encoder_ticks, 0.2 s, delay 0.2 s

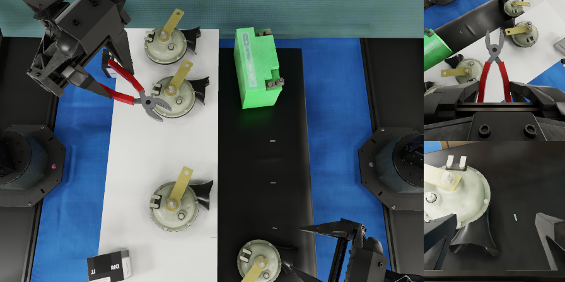R joints 63 -4 41 -68 66 119, -186 -170 166, 29 81 -51, 95 -32 3, 67. L joints 30 -17 3 -29 90 60, 67 146 349, -31 -41 -86, -83 56 4, 47. Camera -166 -4 811, 28 0 -96, 1 -100 0
2765,2006,2516,1276,2798,3397,67,2392,1859,2086,1723,3075,2727,47

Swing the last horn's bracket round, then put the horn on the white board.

2799,2039,2487,1278,2826,3418,68,2392,1859,2086,1723,3075,2727,44
